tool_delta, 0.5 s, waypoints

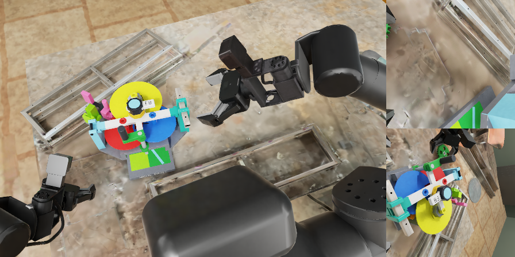R 16 550 409, -80 58 16, 20 0 98, 107. L -347 801 296, -3 77 64, 97 17 -16, 100. Camera 877, 0 86 52, 100 0 0

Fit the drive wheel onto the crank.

R500500500500500500500 L433418503464454527506
